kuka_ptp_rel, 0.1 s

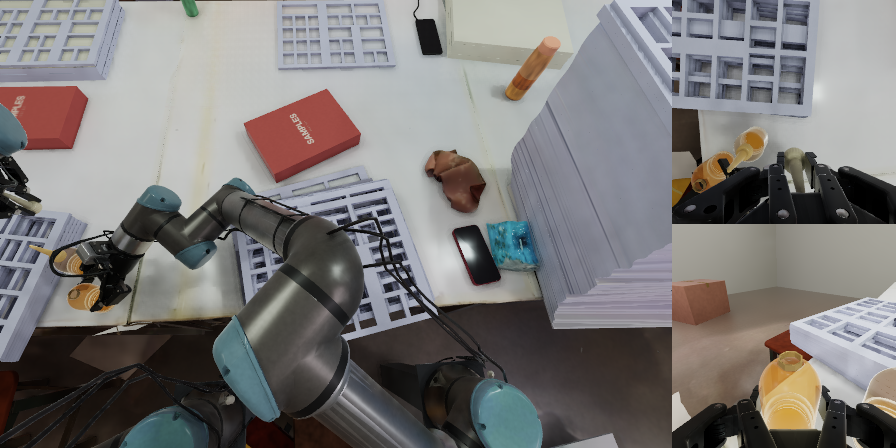R joints 137 -31 68 -139 -28 -256, 281 559 58, -57 68 -47, 77 64 1, 60. L joints 113 -79 97 -107 -90 119, 454 621 204, 0 0 -100, 99 -11 0, 26. Camera 133 19 804, 37 -6 -93, -7 -100 4

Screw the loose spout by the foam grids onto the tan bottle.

R: PTP_REL {A1 -0.02, A2 0.05, A3 -0.11, A4 0.10, A5 0.00, A6 -0.04}
R: GRIP(20.2)
L: PTP_REL {A1 0.30, A2 -1.88, A3 1.77, A4 0.14, A5 -0.02, A6 -6.56}
L: GRIP(0.0)
